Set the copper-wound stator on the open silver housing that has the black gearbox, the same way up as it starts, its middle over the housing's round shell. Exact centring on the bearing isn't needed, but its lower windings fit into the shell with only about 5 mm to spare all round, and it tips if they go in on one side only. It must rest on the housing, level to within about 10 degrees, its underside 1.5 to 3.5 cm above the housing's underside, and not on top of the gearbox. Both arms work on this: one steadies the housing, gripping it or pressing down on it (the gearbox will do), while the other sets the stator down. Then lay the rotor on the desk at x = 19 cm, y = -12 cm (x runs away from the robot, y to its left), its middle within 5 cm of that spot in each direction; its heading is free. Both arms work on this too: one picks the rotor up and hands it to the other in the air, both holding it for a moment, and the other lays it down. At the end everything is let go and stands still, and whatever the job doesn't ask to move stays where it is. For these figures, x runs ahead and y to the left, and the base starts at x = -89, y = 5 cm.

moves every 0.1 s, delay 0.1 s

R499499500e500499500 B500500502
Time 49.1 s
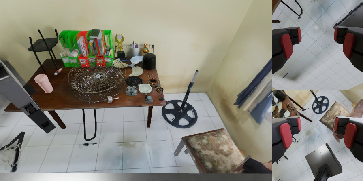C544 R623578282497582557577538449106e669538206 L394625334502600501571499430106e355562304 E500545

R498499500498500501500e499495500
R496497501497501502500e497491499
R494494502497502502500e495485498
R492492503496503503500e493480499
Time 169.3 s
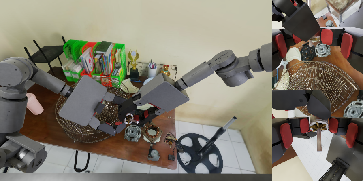C544 R489634339430572499571569514034e603514299 L489640337570572499453544423021e394612296 E500545

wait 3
L500500500500500500540
L499500500500500501540
L500500500500500501540
L500500500500500500540
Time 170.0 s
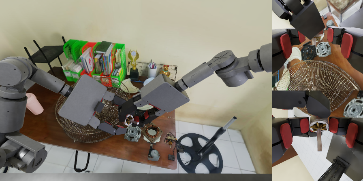C544 R489635337430572498571569514034e603514299 L489639338570572500454545423058e394612296 E500545

R500499502 L500500500500500500540
L500500499500500500517
L500500500500500500507
hold
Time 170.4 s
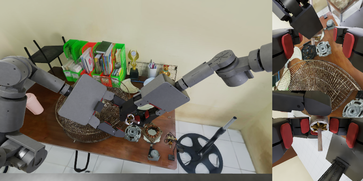C544 R490635338431572499571569514034e603514299 L488639338570572500454545423105e394612297 E500545

hold
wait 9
L487486500
L474472500
L472465500
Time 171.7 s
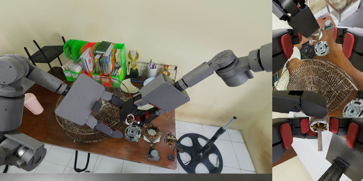C544 R490635338431572499571569514034e603514299 L485637337569572499453544423106e392610298 E500545

L475462500
L477461500
L478460500
L488477500
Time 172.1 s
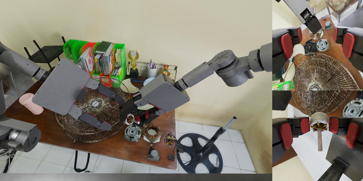C544 R490635338431572499571569514034e603514299 L474620337569572500454545423106e387600304 E500545

L497494500
hold
hold
L489484500
L478469500
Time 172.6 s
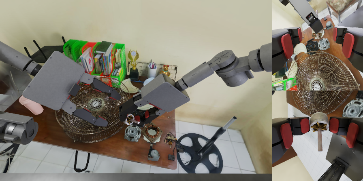C544 R490635338431572499571569514034e603514299 L471615337569572500453544423106e385595306 E500545

L486479500
L497494499e492495500
Le493499499
hold
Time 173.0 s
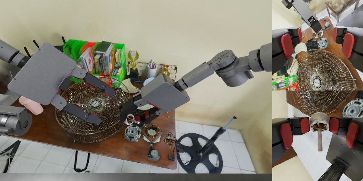C544 R490635338431572499571569514034e603514299 L466609337569572500453545424106e382589308 E500545

hold
hold
R500500501e501500500
R501501503502499501490e502502501
R503502506504497501490e504504503
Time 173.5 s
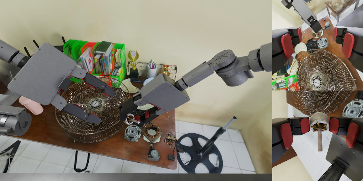C544 R490635339430572499571569515034e603514300 L466609337569572500453545424106e381589308 E500545

R505504511505496501490e506508505
R507506514507494501490e507510507
R509507516509493502490e508512507
R511509518510493502490e510514508
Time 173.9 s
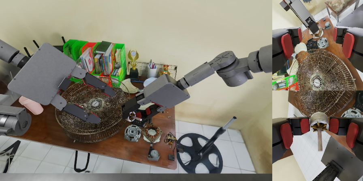C544 R492636344429571501568568527034e606518302 L466609337569572500453545424106e381589308 E500545

R513512520511492502490e511516509
R516515521512491501490e511518509
R519518522513491501490e512519509
R522520522514491501490e513521508
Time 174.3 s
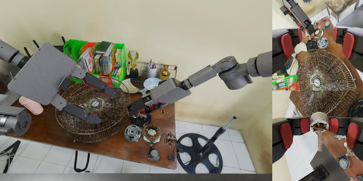C544 R498642353427568504562563547034e610525305 L466609337569572500453545424106e381589308 E500545

R525522522514491500490e514522507
R527525521515490499490e514523507
R529527520515490498490e514523506
R531529518515490498490e514524505
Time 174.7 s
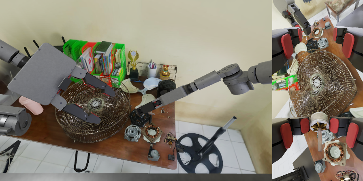C544 R509652362427567508553550568034e616534308 L466609337569572500453545424106e381589308 E500545

R533531516515490498490e514524504
R534531514514490497490e513523503
R534532511514490496490e513522502
R534532508513490496490e512521501
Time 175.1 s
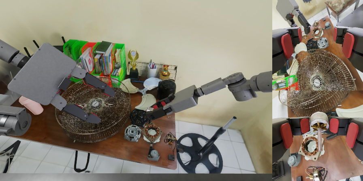C544 R523665369428568511543531585034e622544310 L466609337569572500453545424106e381589308 E500545

R533530506512491496490e511520500
R532528504511492496490e511518499
R530526502510492496490e510516499
R527524501509493496490e508515499
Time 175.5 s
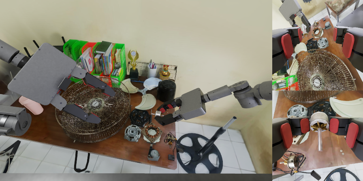C544 R537677372430570514531512594034e627552309 L466609337569572500453545424106e381589308 E500545

R522520500507494497490e507513499
R518516500505495498490e505511499
R513511499504496498490e504507499
R507506498502498499490e502503499
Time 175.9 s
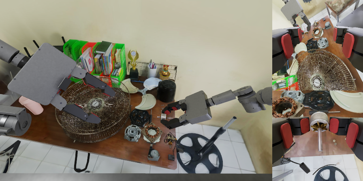C544 R546685372432571515523502597034e629556309 L466609337569572500453545424106e381589308 E500545

R503502500e501501500
hold
hold
hold
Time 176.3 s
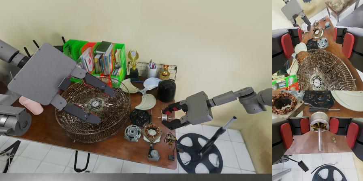C544 R547686372432572515522500597034e630557309 L466609337569572500453545424106e381589308 E500545

hold
R499502501
R499504501
R499505501
R499504501
R499504501
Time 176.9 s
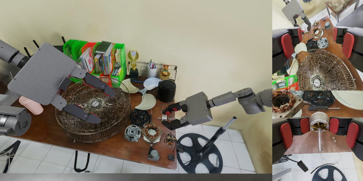C544 R547688372432572516522500597034e630559309 L466609337569572500453545424106e381589308 E500545

R499504501
R499503501
R499502501
R500502501500499499490
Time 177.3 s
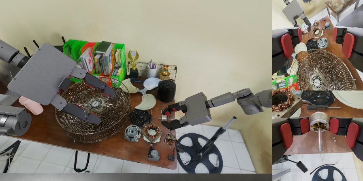C544 R547689373432572516522500597034e629561309 L466609337569572500453545424106e381589308 E500545

R500502501
R499502500
R499502500
R499502500
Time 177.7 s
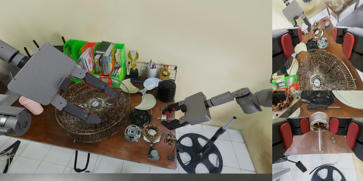C544 R547690373432572515522500598034e628561310 L466609337569572500453545424106e381589308 E500545

R499503500
R500502501
R500502501
R499502501
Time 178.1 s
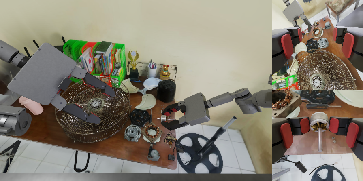C544 R546691374433572515522500598034e627562310 L466609337569572500453545424106e381589308 E500545

R500502501
hold
hold
hold
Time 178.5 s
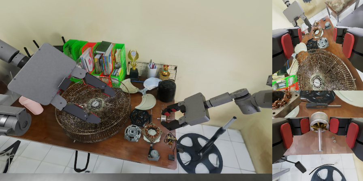C544 R546692374433572515522500598034e627563310 L466609337569572500453545424106e381589308 E500545

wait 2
R500500500500500500540
R500500500500500500540
R500500500500500500540
R500499500500500500509
R500499500500500500520
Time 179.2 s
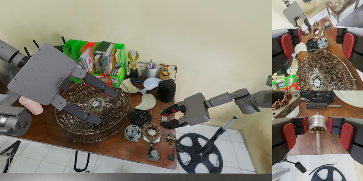C544 R546691374432572515522500598067e627563310 L466609337569572500453545424106e381589308 E500545

hold
R509482498
R517464495500500500511
R519457497501500500522
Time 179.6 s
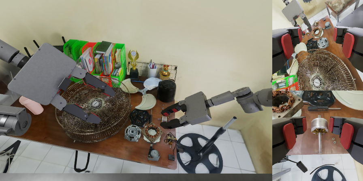C544 R547686373432572515521500598079e629558309 L466609337569572500453545424106e381589308 E500545

R519456498501500500514
R518456497500500500519
R518456497500500500523
R510475498
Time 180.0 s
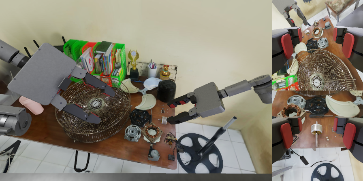C544 R555667372432571516522500598106e634544305 L466609337569572500453545424106e381589308 E500545

R503493500
hold
hold
hold
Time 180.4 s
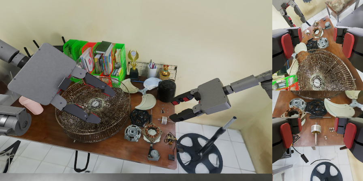C544 R557662373432571516522499598106e636539303 L466609337569572500453545424106e381589308 E500545

hold
hold
hold
hold
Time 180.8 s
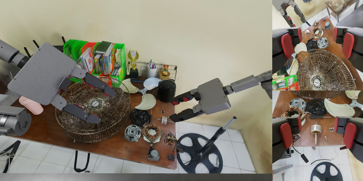C544 R557662373432571516522499598106e636539303 L466609337569572500453545424106e381589308 E500545

hold
hold
hold
hold
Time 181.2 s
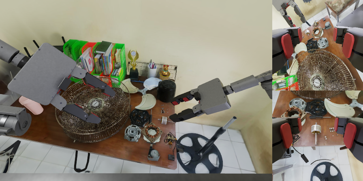C544 R557662373432571516522499598106e636539303 L466609337569572500453545424106e381589308 E500545

hold
hold
hold
hold
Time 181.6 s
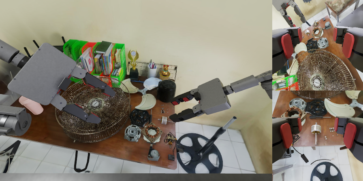C544 R557662373432571516522499598106e636539303 L466609337569572500453545424106e381589308 E500545

done
